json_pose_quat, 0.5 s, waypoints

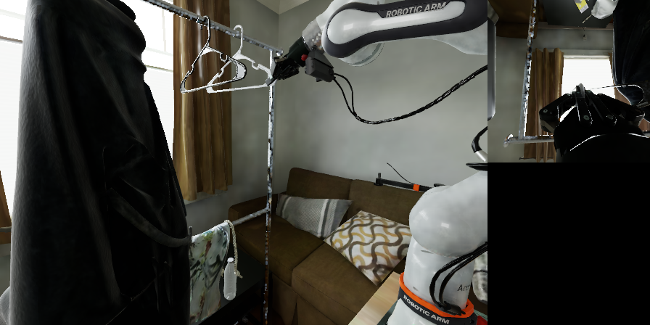R 466 106 990, 87 14 -47, -15 99 2, 7. Camera -82 613 833, 80 -58 -17, -58 -81 0
{"arm": {"position": [0.466, 0.106, 0.990], "rotation": [0.513, -0.058, 0.855, 0.046], "gripper": 0.007}}

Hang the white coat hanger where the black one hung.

{"arm": {"position": [0.467, 0.069, 0.973], "rotation": [0.512, -0.075, 0.854, 0.044], "gripper": 0.045}}
